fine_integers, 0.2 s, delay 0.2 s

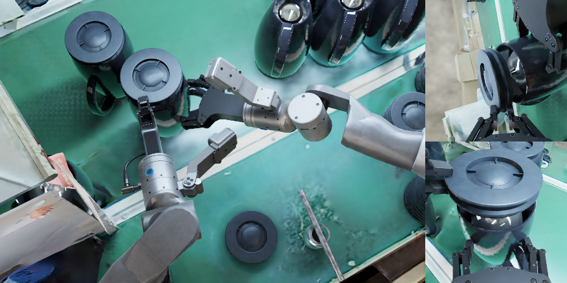R 531 -61 196, 67 60 -43, 67 -74 0, 72. L 528 17 274, 88 -22 -42, -40 11 -91, 15. Camera 197 61 1087, 25 -14 -96, -48 -88 0
53083,-6139,19575,-22191,-8542,-13927,7152,52775,1699,27435,-13418,17377,-11044,1456

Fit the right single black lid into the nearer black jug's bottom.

53089,-6143,19585,-22199,-8546,-13903,7163,52391,1437,26445,-13524,17419,-11028,0
